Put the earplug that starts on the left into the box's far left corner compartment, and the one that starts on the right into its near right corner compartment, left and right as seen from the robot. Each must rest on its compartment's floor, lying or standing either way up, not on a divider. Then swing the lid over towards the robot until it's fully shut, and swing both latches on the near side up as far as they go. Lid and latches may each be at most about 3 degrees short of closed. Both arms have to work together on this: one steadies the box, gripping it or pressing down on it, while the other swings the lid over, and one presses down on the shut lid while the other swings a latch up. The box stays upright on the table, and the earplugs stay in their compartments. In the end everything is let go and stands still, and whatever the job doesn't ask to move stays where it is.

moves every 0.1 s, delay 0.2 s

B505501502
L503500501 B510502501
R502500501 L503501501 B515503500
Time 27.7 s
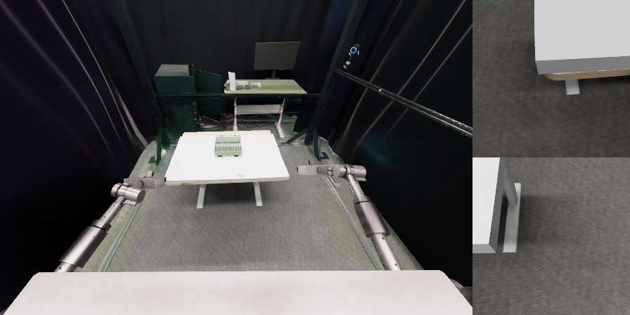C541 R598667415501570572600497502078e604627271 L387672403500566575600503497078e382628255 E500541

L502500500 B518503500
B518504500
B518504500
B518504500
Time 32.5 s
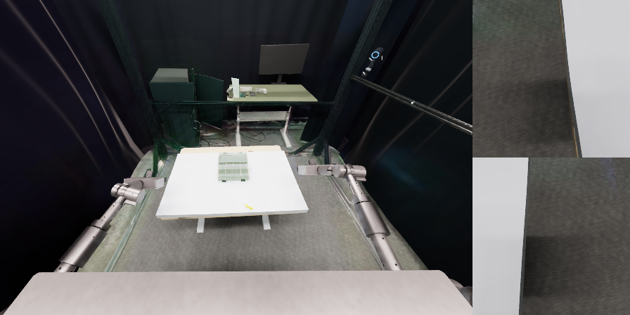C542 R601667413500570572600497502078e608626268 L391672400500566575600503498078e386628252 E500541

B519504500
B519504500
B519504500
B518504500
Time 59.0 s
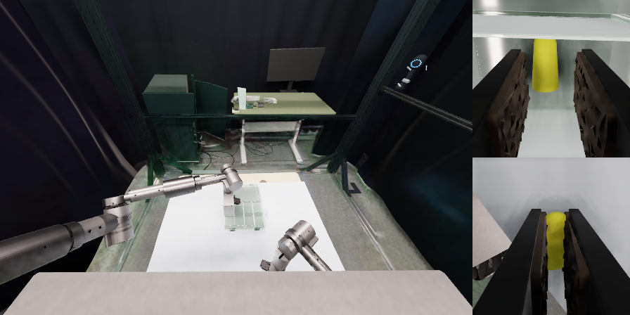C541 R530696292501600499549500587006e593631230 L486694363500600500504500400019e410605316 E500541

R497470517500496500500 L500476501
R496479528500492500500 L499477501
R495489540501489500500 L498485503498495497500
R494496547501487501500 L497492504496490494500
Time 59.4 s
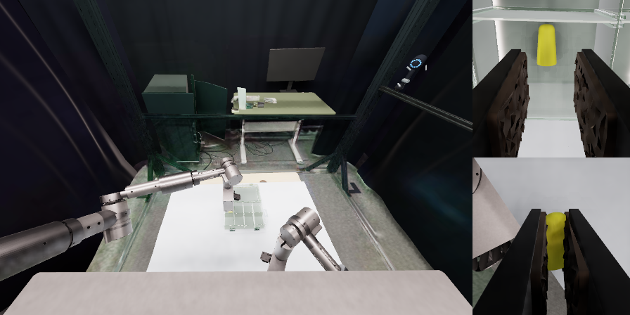C541 R529683297501600499545500589006e590632236 L486685363500600500504500400019e408604318 E500541

R494498551500487501500 L496496504495488492507
R494498551500487500500 L495499505495487492507
R493498551501486500500 L494500505495486492506
R494499551501486500500 L494500505494486492500
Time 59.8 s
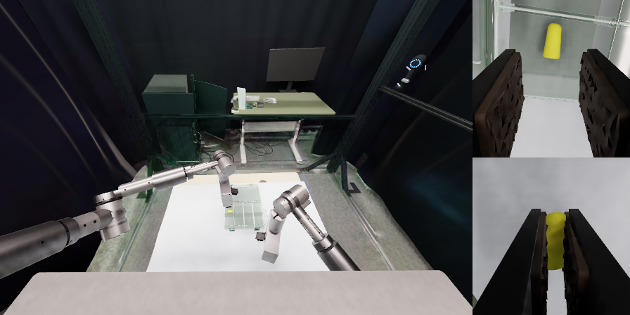C541 R527681315500600499527501596006e587633254 L485681365509600495518494402024e403604318 E500541

R494499552500487500500 L495500505494487492505
R494498551500487500500 L495499505495487492500
R494501545501488500500 L495499505495486492505
R496504539501490500500 L495500505494486492500
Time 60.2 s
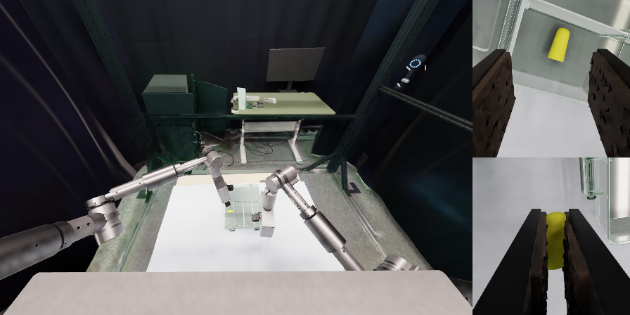C541 R524681336501600499507501600006e585631274 L483681367522597491536483408032e397607316 E500541

R498508521500495500500 L494500505494487492505
R499510507 L494500505495487492500
R500506501 L496500503497492495500e495509490
Le501505495
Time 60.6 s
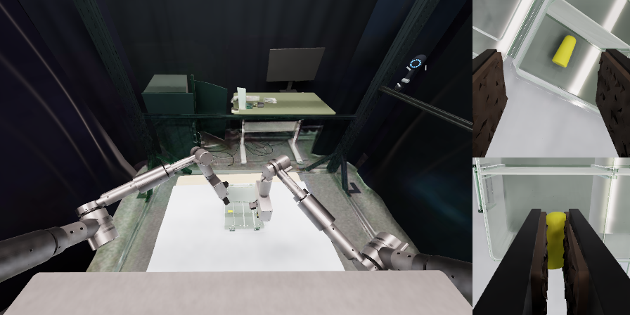C541 R523683350501600501495499600006e584627286 L481680369535593489551471419039e392610312 E500541

hold
hold
hold
R499504499 L499500502497493496500
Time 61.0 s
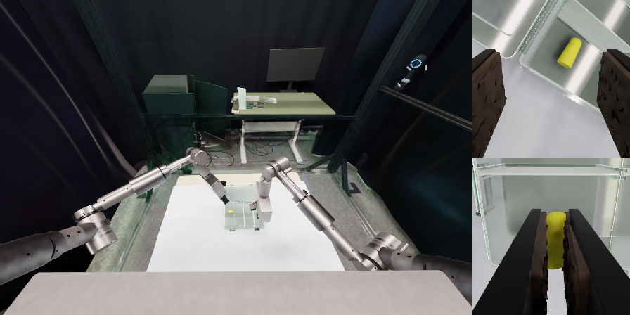C541 R523684349501600500496500600006e584627285 L480680370539592489554468422040e390612310 E500541

R498507498 L498499503494485491500
R499514498 L496500504493482490508
R500520499 L494501504493483490508
R500521499 L495500504493483490506
R500519500 L495500504493482490500
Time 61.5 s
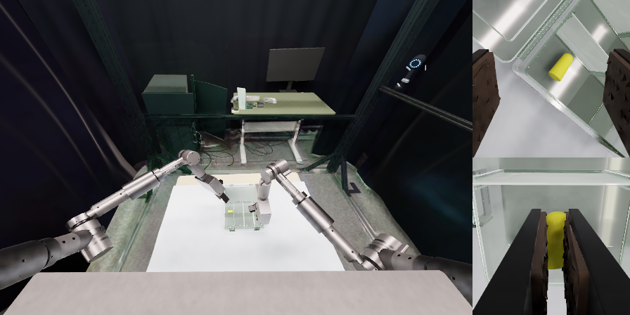C541 R523689349500600500496500600006e584628284 L480679371551585491563455437047e387616305 E500541

R500513500 L496499504493483489505
R500508500 L496500504493483489500
R500503500500500500514 L495500504493482490505
R501501500500500500514 L495500504493482490500
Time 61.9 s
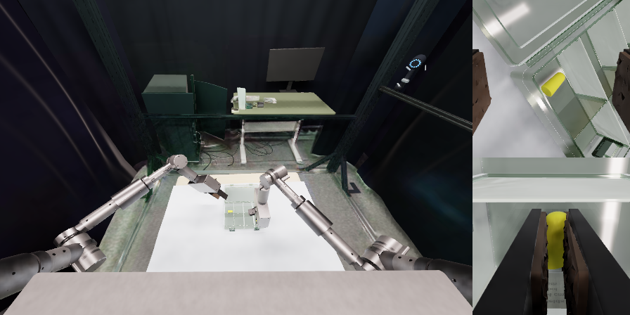C541 R523695349500600500496500600006e584628283 L478679374565576498569440459054e383621296 E500541

R500498500500500500505 L496500504493483490505
R500495500 L496500504493483489500
R500486500 L495500504493483489505
R500479500 L495500503493482490500
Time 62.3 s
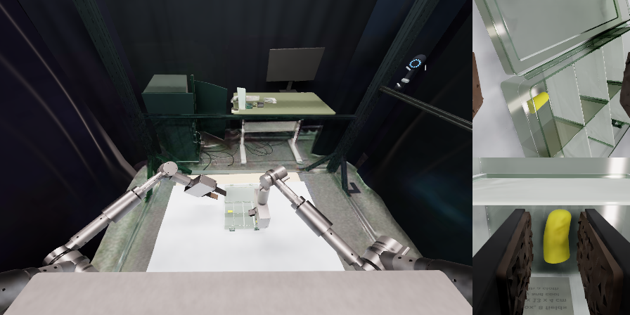C541 R523696349501600500496500600019e584628283 L476678376575565510566427484061e381626286 E500541

R502472502500500504500 L496500504493482490506
R505468503500500507500 L496501504493483489505
R513480507500500516515 L498506503494487492500
R519495509499500524515 L500512502496491495500e514505485
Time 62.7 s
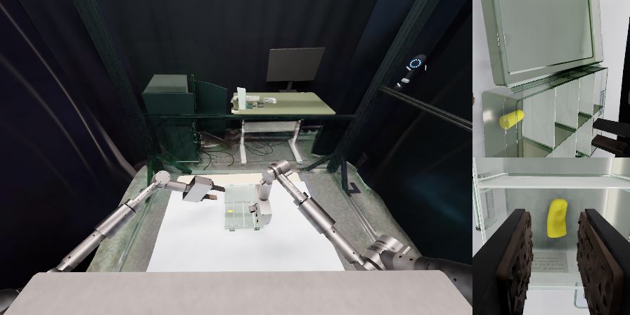C541 R523686349497600500495500600019e586628283 L475677378580555524555417507070e383630275 E500541

R524500511498502527517 L502513502498495497500e512503493
R523500510498502527512 L504513501
R520503510499501526514 L503507501
R518507510499501525510
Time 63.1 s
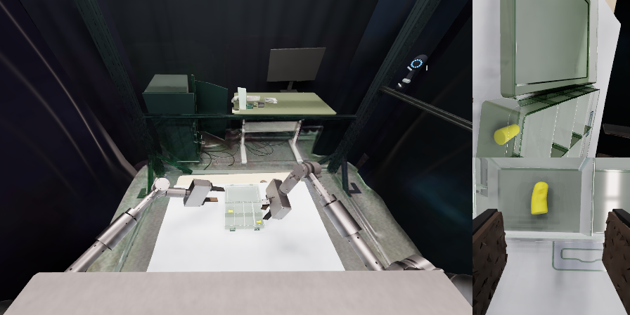C541 R530682352463593498495500600045e596631276 L475682379581551531547414518070e387632269 E500541

R511510507498501519507
R505511505499501513500
R501506503500500506500
hold
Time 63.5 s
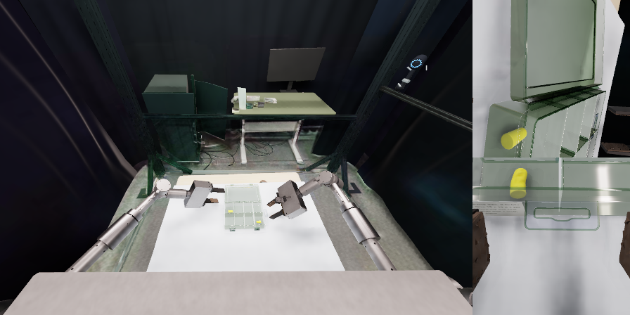C541 R536685356436577497495500600059e602632270 L475683379581551531547414518070e388632269 E500541

hold
hold
R499504500 L506504501
R497508500 L512509501500501500500
R495512500 L515509501
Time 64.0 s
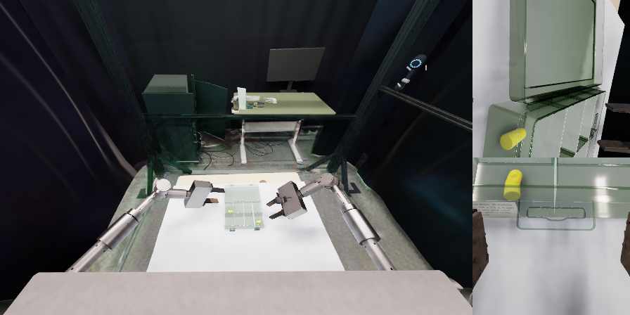C541 R536686357434575497495500600060e602632270 L475683379581551531547414518070e388632270 E500541

R493514500 L515508502
R494510500 L514504502
R496506500 L513501500
R498503500500500500473 L512500500
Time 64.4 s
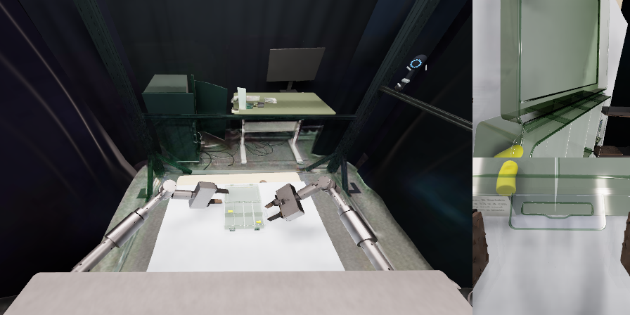C541 R534690357434575497496500600060e601632270 L481687380581550530547414518070e391632272 E500541

R499501500500500500473 L511501500
R500500500500500500489 L507501500
R500500500500500500492 L502500500
R500500500500500500492
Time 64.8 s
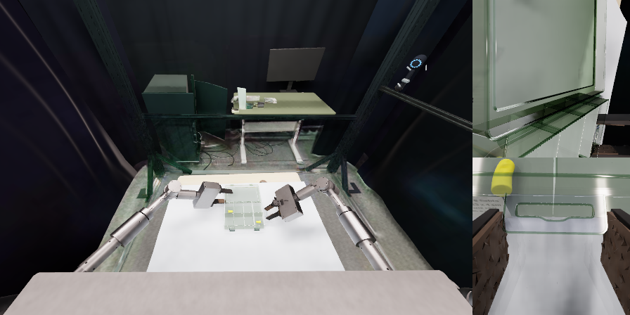C541 R534691357433575497496500600041e601632270 L485687380581550530547413518070e393631273 E500541

R500500500500500500492
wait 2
L501500510
L503501520
L505499529
L506496535
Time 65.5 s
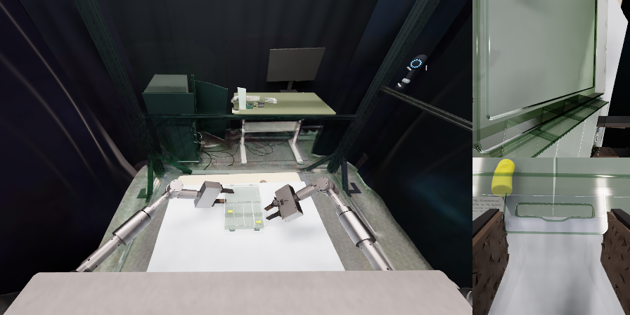C541 R534691357434575497496500600041e601632270 L486687382581550530547414518070e394630276 E500541

L506490542
L506486547
L504475534
L502465518
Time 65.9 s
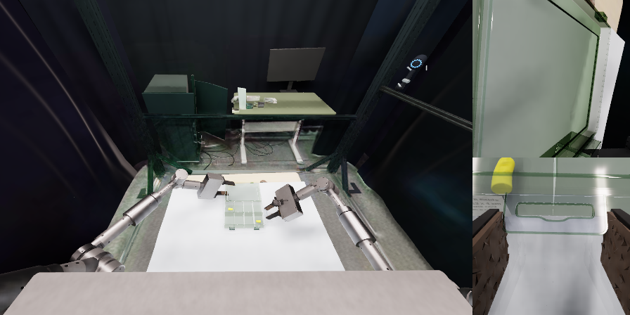C541 R534691357434575498496500600041e601632270 L488688394581551529547414519071e396626289 E500541

L501464501501502500500
L500464492
L501467480500505500500
L503472470500509500500
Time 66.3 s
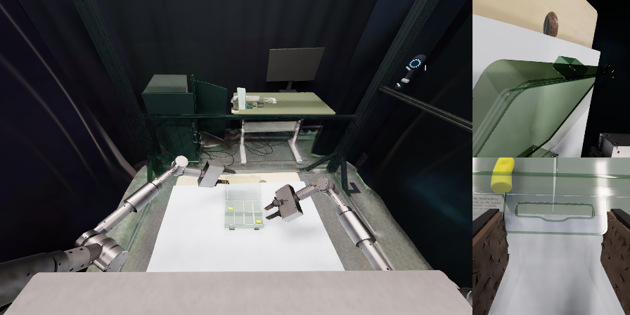C541 R534692357434575498496500600041e601632270 L489672403581550529547413517071e396623296 E500541

L506476462500511500500
L509478457500511500500
L513481454500511500500e502507484
L516484453500512500500e505507485
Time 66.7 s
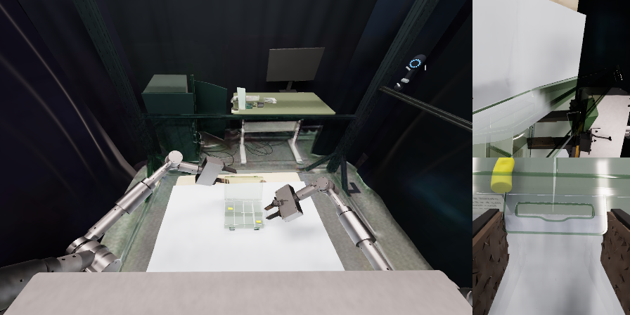C541 R534692357434575497495499600041e601632270 L491660390585550519549413510071e392625292 E500541

L518500457500511500500
L519514461500510500500
L518522467499508500500
L518524472499507500500
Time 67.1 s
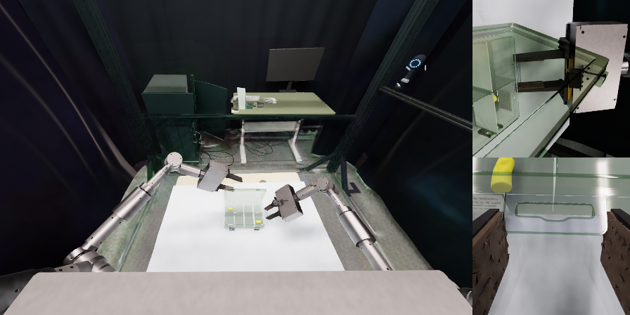C541 R534692357434575497496500600041e601632270 L498656372587550505550413501071e393627287 E500541

L517526478500506500500
L515526482500505500500
L512523487500504500500
L509520491
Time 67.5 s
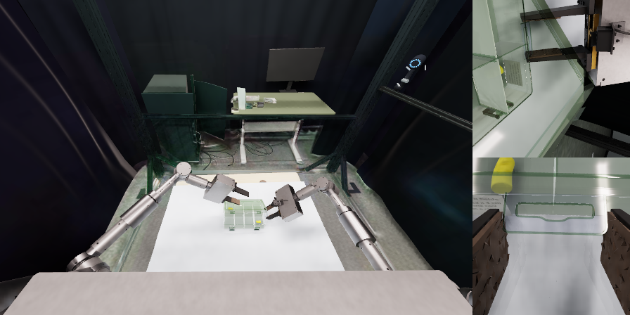C541 R534692357434575497496500600041e601632270 L505667361586550496550414497071e397628284 E500541

L505515495
L503511496
L502508498
L501506500
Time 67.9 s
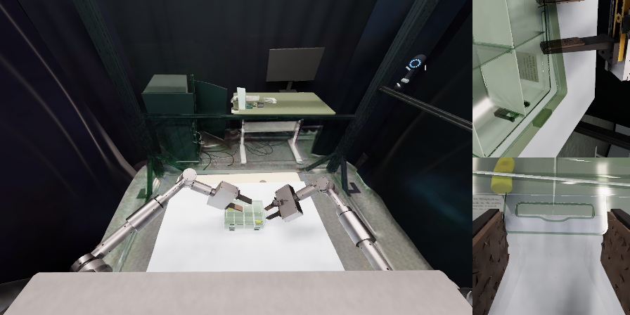C541 R534692357434575497496500600041e601632270 L508674358586550494550414495071e399628283 E500541

L500503500
hold
hold
hold
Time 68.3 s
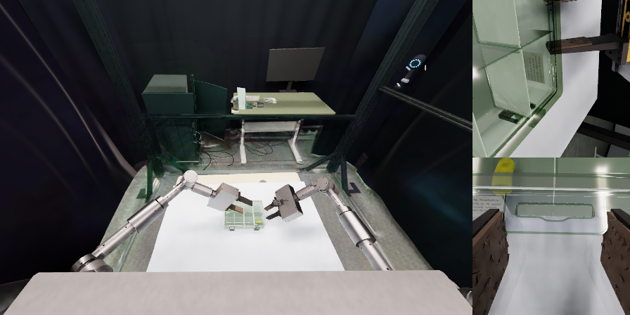C541 R534691357434575497496500600041e601632270 L508676357586550494550413496071e400628283 E500541

hold
L500502500
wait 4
L500502500
L500502500
L500502500
L500502500
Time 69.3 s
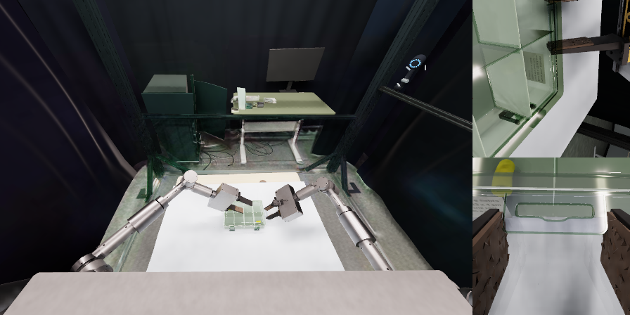C541 R534691357434575497496500600041e601632271 L508677358586550494550413496071e400628283 E500541

L500502500
L500502500
L500502500
L500502500
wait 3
R500500500500500500516
R500500500500500500516
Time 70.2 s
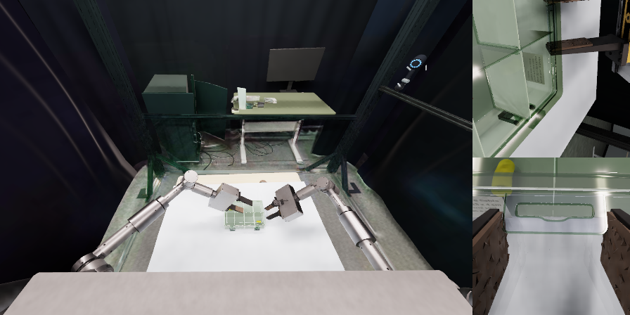C541 R534691357434575497496500600041e601632271 L509677358587549494549413496071e400628283 E500541

R507497499499501500506
R515493498
R512493493497510496500 L499502500
R508495490493519491500 L499502500
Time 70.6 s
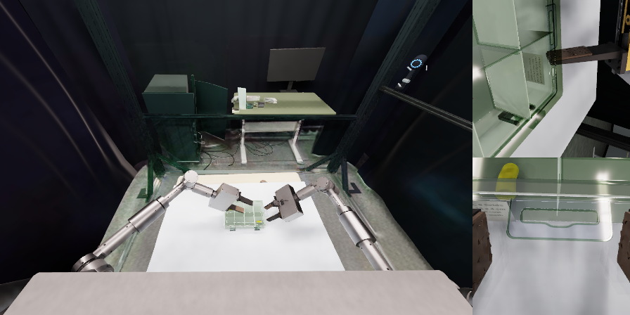C541 R534691356433575497495500600057e601632269 L509677358587549494549413496071e400628283 E500541

R502498483491525488500 L499502500
R499499482490529486500 L499502500
R497499479490531486495 L499502500
R498498480490531486495 L499503500
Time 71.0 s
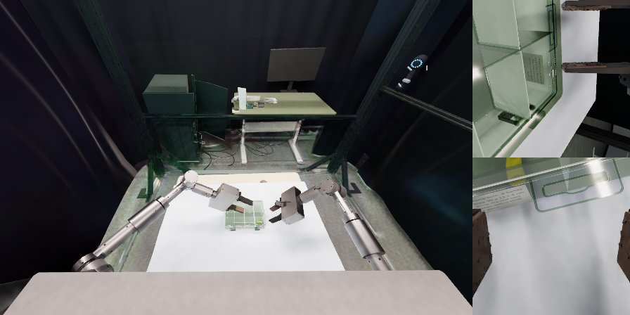C541 R538689352446584507527510596057e598633259 L509677358587549494549413496071e400628283 E500541

R498499479489530486495 L500502500
R497498480489530485500 L499502500
R495499481490530485500 L499502500
R493499482490530486500
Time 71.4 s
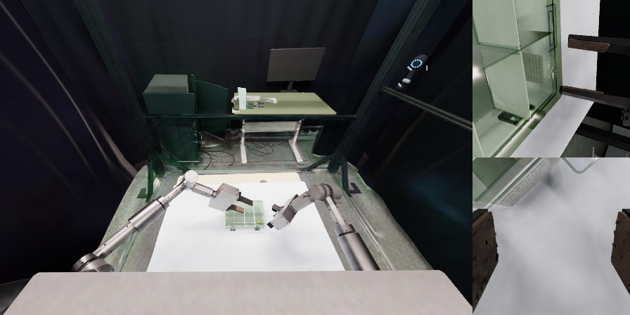C541 R538688344471595513570512571051e587633250 L509677358587549494549413496070e400628283 E500541

R492500485492529488500e481497508
R489500486495527489500e488498510 L499501500
R487503489512517497496
R487502494530508503500
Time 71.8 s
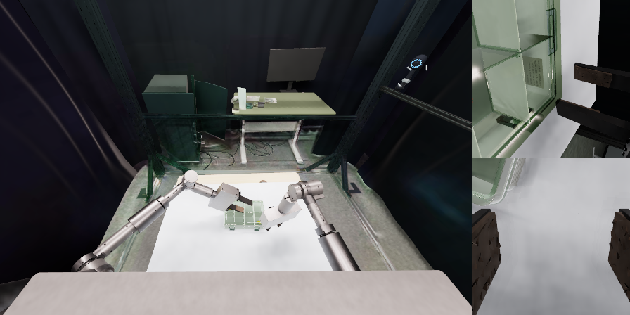C541 R535688338495600509595502531048e577631247 L509677358587549494549413496070e400628283 E500541

R487506490534506505500e541493425 L499502500
R486508491534506505500e544490439 L499502500
R486509493534505504500 L499502500
R483507494534505504500 L499503499
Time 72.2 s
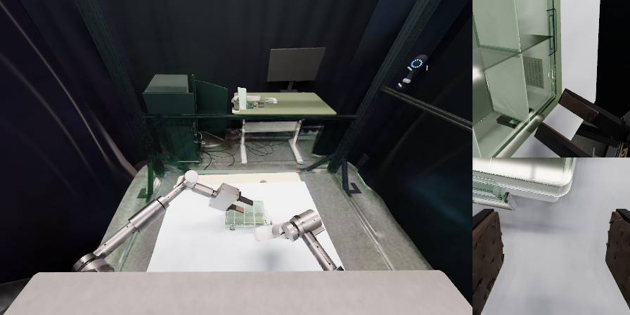C541 R528689335494588547599498516046e584628225 L509677358587549494549413496070e400628283 E500541

R482507494534505504495 L499503500
R481506495534504504495e509507511 L500502500
R486503497523501502500e514513521
R491498501513499500500e510509516 L499502500
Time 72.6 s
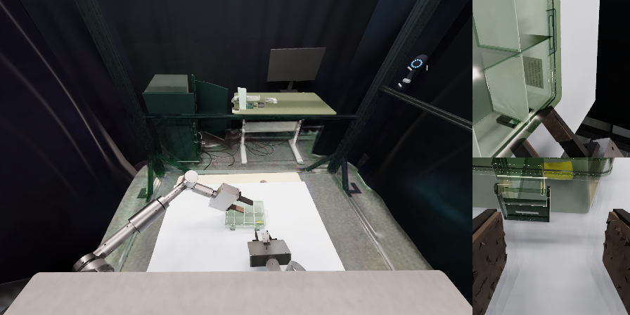C541 R523692333497557582600500504043e589623210 L509677358587549494549413496070e400628283 E500541

R497498502504499499500 L499502500
R501500500 L499502500
L499502500
L499502500
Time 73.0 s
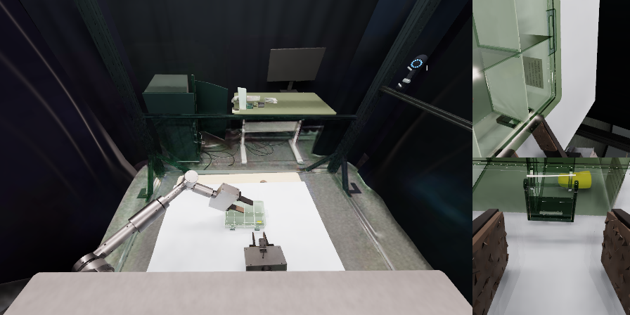C541 R520693333496543590600500504042e592626215 L509677358587549494549413496070e400628283 E500541

L499502500
L499502499
R499502510500500500495 L499502499
R498504519500500500495 L499503500
R498502518 L499503500
R498501512 L499502500
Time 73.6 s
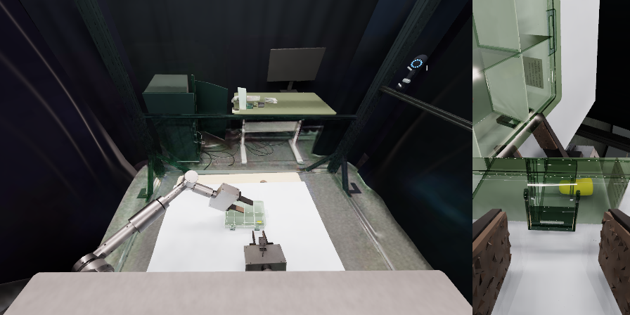C541 R520693336496542590600500504039e591626216 L509677358587549494549413496070e400628283 E500541

R499501506499500500481 L499502500
R500501502499500500481e504503505 L499502500
R500500500498500500493e505502504 L499502499
R500500500497500500494 L499502499
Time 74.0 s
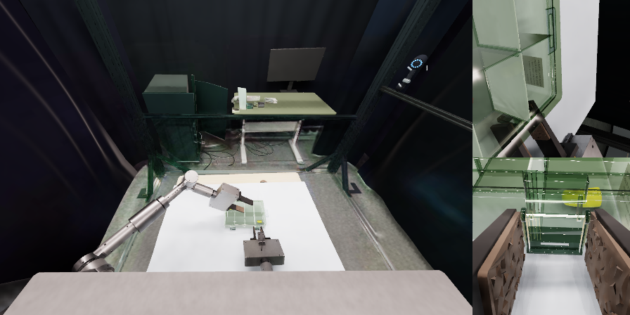C541 R520694340497543590600500504026e590627219 L509677358587549494549413496070e400628283 E500541

R499500498483500499494 L499502499
R499499497470499499494 L499502499
R499497496464500500504 L499503499
R498497496462500500500e477510537 L499503499
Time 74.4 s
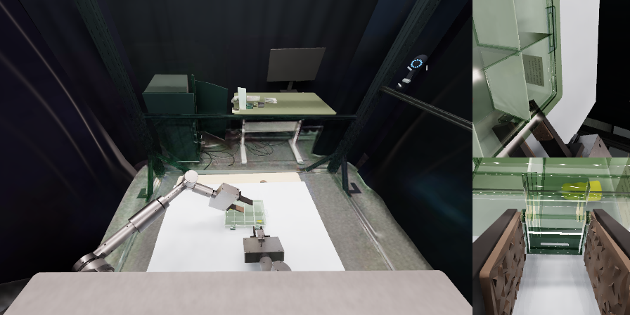C541 R520694340498557582600499503026e586627219 L509677358587549494549413495070e400628283 E500541

R496496497464500500500e479515557 L499502499
R496494499466499500500 L499502500
R497494500466499500500 L499503500
R496494500466499499500e480500583 L499502500
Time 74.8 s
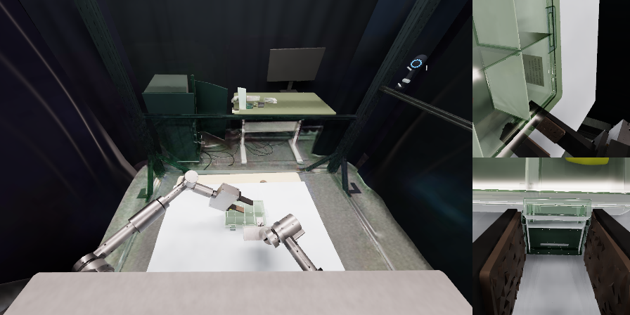C541 R520693338499591542600500503026e575629232 L510677358587549494549413496070e400628283 E500541

R496495501480499500514e501503561 L499502500
R498496505494499500513 L499502499
R499498498501500512512 L499502499
R498496493504500525506e533509466 L499503499
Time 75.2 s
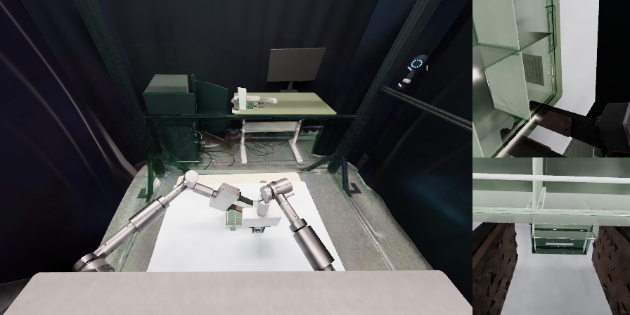C541 R519692338500600505600500504036e569630256 L510677358587549494548413496070e400628283 E500541

R501498492503502529500e540509464 L499502500
R504500494501502529500 L499502500
R504501496501502529500 L499502499
R504501497500502529500 L499502499
